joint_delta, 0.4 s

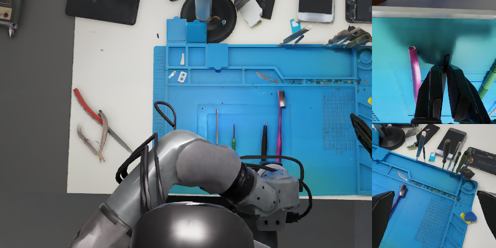R joints -9 -47 -48 -39 9 81 76, 240 -272 201, 73 34 -60, 40 -92 -4, 82. L joints -107 -18 -113 8 -13 34 -54, 132 -121 17, 14 1 -99, -3 100 1, 7. Camera 154 10 865, 8 3 -100, 4 -100 -3

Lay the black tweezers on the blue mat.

R500500500500500500500501 L500498499503501499500513
